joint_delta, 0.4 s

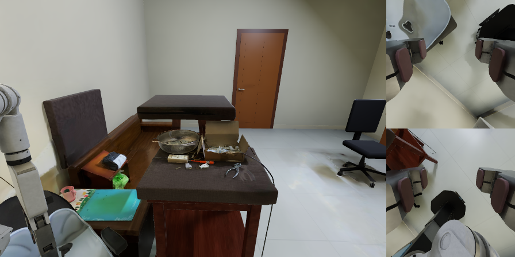R joints 114 59 111 88 152 -108 -120, 182 -509 268, 30 0 -95, -66 -72 -21, 101. L joints -151 -73 113 -106 -71 149 -24, 443 441 -27, -6 -1 -100, -65 -76 5, 102. Torso joints 215. Base. Head 0 19. Camera 45 -1 494, 94 0 -33, 1 -100 1

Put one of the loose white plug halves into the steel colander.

R499501500500500499500500 B509496510
